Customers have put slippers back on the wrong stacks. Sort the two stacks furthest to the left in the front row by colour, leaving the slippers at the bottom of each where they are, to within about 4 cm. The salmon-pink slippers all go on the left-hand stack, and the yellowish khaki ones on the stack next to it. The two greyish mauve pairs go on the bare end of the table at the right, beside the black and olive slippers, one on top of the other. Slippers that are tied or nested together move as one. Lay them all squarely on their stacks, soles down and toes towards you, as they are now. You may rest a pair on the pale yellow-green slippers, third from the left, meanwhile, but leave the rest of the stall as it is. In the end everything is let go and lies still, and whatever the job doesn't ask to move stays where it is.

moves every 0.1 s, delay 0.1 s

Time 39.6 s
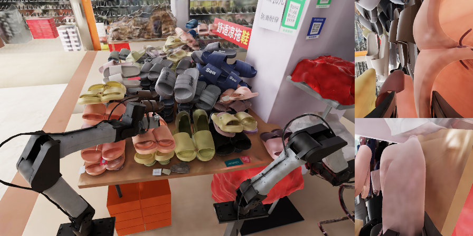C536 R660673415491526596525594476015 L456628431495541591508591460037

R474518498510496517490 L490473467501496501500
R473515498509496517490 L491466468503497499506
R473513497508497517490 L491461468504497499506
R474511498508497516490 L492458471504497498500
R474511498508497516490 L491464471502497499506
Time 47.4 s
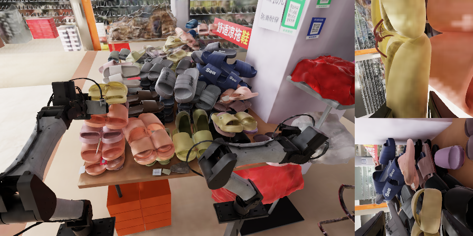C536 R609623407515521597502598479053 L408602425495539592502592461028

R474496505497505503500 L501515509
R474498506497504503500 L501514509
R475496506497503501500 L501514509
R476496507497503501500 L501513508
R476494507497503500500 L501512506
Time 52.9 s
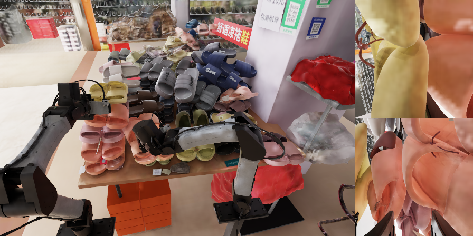C536 R461629407451534580522594474035 L408606429494540591502592460017

R503488504504506501500
R504490504503506501500
R505493504503506500500
R506497504502505500500
R504500503501503499500
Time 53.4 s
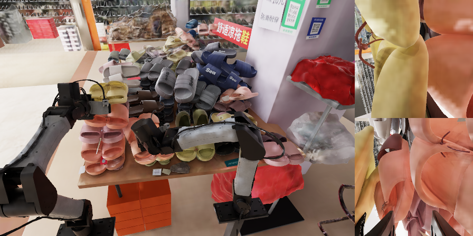C536 R461626408454531583519595476035 L408606429494540591502592460017

R503501502
hold
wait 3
R496504506 L500496500
R492507513 L500493500
R486511519499500499500 L500483500
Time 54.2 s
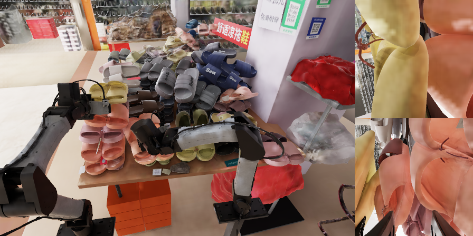C536 R461627409456531584520595476035 L408606429494540591502592460017

R484512525 L500474500
R483511525498499499500 L500460499
R484511523 L500449498504500498490
R486508520 L501437494507500496490
R487506518 L502426489510501493490
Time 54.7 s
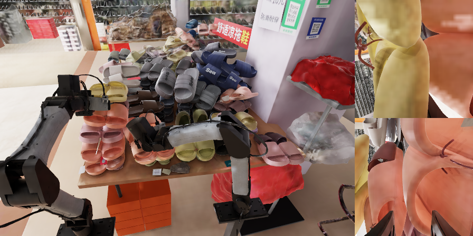C536 R455633419458533585520594473035 L407603430493551586501586449016

R491503513 L502431489512501494490
R492502511 L504433488515501493490
R492502512 L503434489516500493490
R491502512501498500494 L502436489517500493490
R492503512501498499494 L502439490518500494490
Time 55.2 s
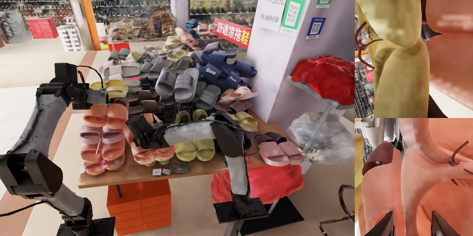C536 R453634423458533584520594473033 L408598428496556583503583444016

R493502510 L501441491519499494490
R495501509 L501441491519499495490
R496500506500498500471 L501441491519498495490
R497499504500498500471 L501441491519498495490
R497500503500498500489 L501445491518499496490
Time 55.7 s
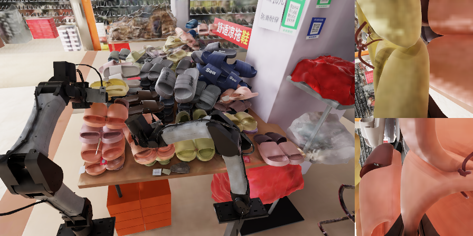C536 R451635426458533585520594473012 L408596428497554584505584446016

R497502501500498499491 L500455490515499497490
R497501501500498499491 L501468490510500499490
R498499501500498499491 L501483494505500500490
R500498501500500499491 L500497500
R501497500501501499491 L499505504
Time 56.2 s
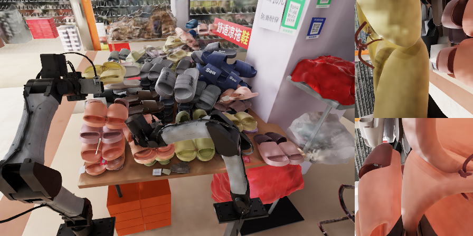C536 R451635426458533584520594473010 L409582425498541591508591460016

R505495500501506499491 L499507504
R510493500502510499491 L499507504
R516489500503516498491 L499507504
R520484500505520498491 L499506504
R521465501507520502491 L499506503
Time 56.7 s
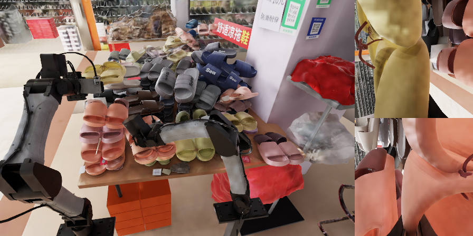C536 R453637426466538586524592469010 L409582426498541591508591459017

R522453502508518502491 L499504502
R522440504509516503491 L499503501
R520430504510515505491 L499502500
R523428504509513505491 L499502500
R526431504508511505491 L500502500
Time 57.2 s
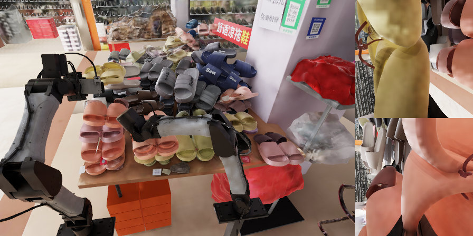C536 R458625426479538590526591468010 L408582426498542591508591459017

R525441503508510505491 L500502500
R530441505507509506491 L500502500
R536437506507508507491 L500502500
R539433508507508508491 L500502500
R535437506507507509491
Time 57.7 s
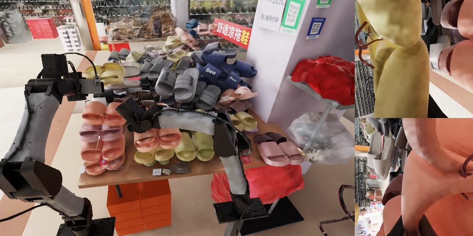C536 R463617427484539591528590466010 L408582426498542591508591459017

R541434504507507510491 L500502500
R548436503507506509491 L501502500
R543443503507506508491
R541446503507506508491
R547456502506506505491
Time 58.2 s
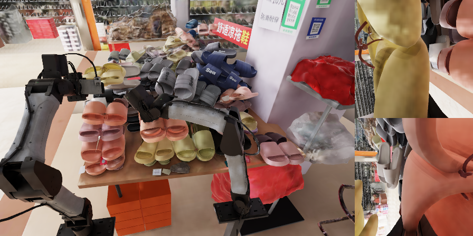C536 R471605430484537591521592467010 L408583426498542591508591458017

R554461503505505504491
R558463503505505503491
R561465503505505503491
R560471502505505503491
R558477501504504502491
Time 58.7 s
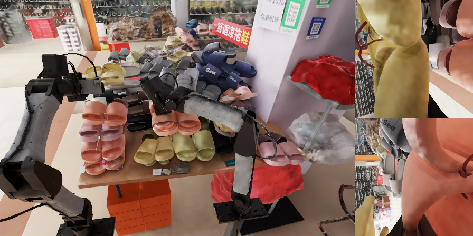C536 R487600432486538592518592465010 L408583426497542591508591458017

R557479501504504502491
R557479501504504502491
R555479501504504503491
R551480500505503502491
R544481498505502502491
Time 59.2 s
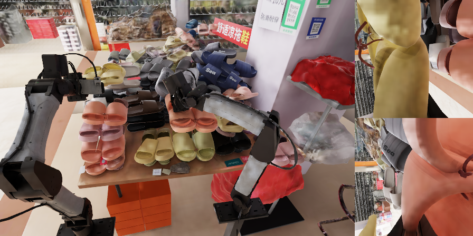C536 R505598435488539591515592463010 L408583426497542591508591458017

R538483497504502501491
R532485497504502501491
R529486497504502501491
R526487496504502501491
R523486495505502501491
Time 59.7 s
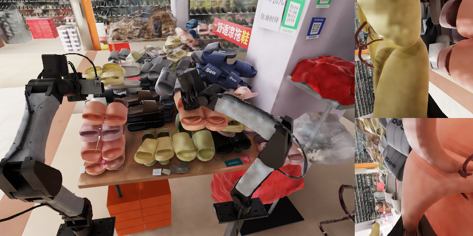C536 R514598436488539591515591462010 L408583426497542591508591458017

R522485495505502501491
R523485495505503501491
R523484496505503501491
R522484495505503501491
R519485494505503501492
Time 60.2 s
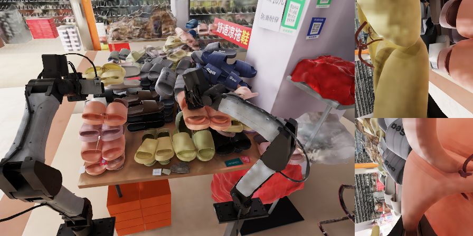C536 R517597437488540591515591462010 L408583426497542591508591458017

R517486494505503501492
R515487494505503501492
R515487494505503501492
R515486494505503501492
R515486494505503501492
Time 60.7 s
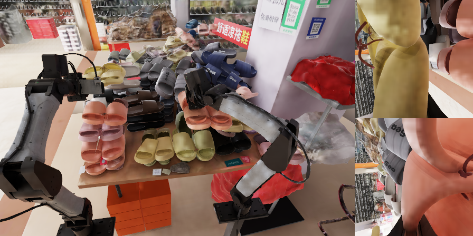C536 R518597436487540591515591462010 L408583426497542591508591458017

R514486495505503501492
R510491498504503500492
R506498501502503499492
R501502502
R499503501
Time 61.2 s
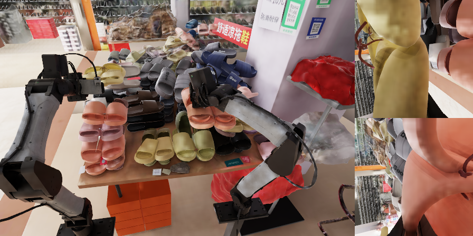C536 R522593435489535593513593466010 L408583426497542591508591458017

R499502501
R498502501
R497502501
R498502501
R498502501
R498502501
R498502501
R498502501
R498502500
hold
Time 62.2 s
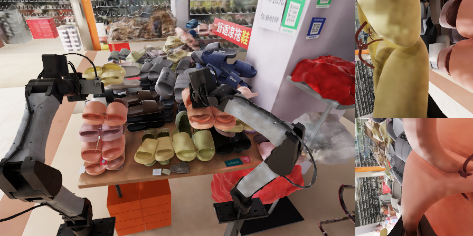C536 R522594435490535593513593466010 L408583426497542591508591458016

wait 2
L505500498
L510500497
L523500493501500499490
L535499488
L529497489
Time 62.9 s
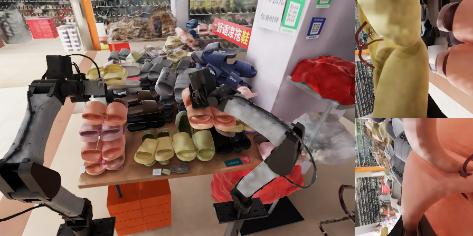C536 R522594435490535593513593466010 L415584425499543590506590457016

L527495488502498498490
L526498488501495498490
L530501487501495498490
L533502486500495498490
L532502486500494498490
